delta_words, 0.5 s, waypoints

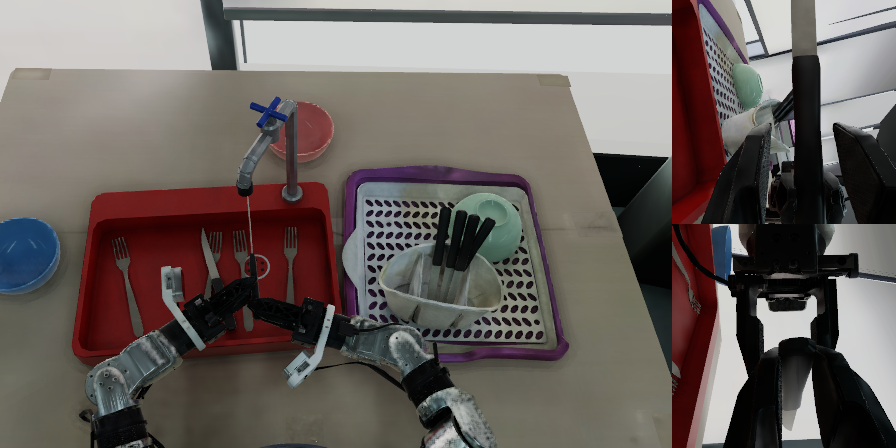R -71 748 325, -96 -11 25, 7 -98 -19, 17. L -82 742 355, 76 -7 65, 8 -98 -21, 35. Camera 885, 5 85 53, 100 -6 0

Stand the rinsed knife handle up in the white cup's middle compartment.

R right 52 up 41 tipnear 19 cw 5 tipleft 9 close 17 L left 8 down 13 away 3 tipnear 3 ccw 4 tipleft 11 open 2
